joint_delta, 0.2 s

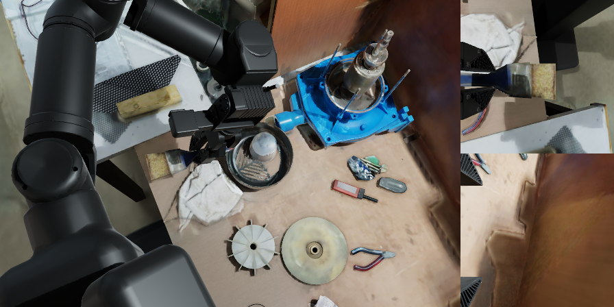R joints 3 -20 -19 -138 -3 77 37, 485 -321 183, 78 24 -58, 29 -96 -1, 108. L joints 97 113 74 -109 0 -58 -87, 204 281 124, -46 4 -89, 14 99 -2, 23. Camera 171 21 1064, 10 23 -97, 91 -41 0

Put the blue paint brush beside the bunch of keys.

L482515508495545574500477
